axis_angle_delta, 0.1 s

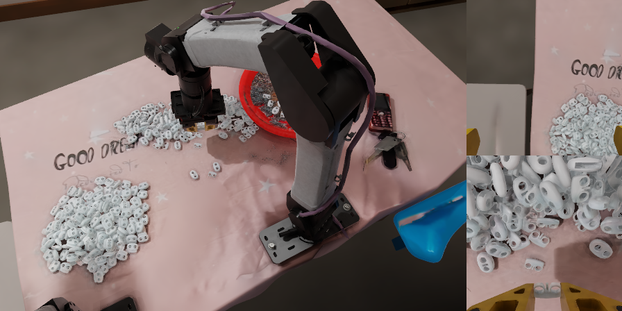R 283 -122 57, 1 1 -100, -31 -95 -1, 16. L 281 272 305, 49 0 -87, 0 -100 0, 94. Camera -120 0 699, 42 -21 -88, -44 -90 0

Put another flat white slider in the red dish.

right position: 0.2 -7.3 0.8; rotation: -0.06 0.20 0.98 7.5; gripper: 0.1
left position: 0.0 0.0 0.0
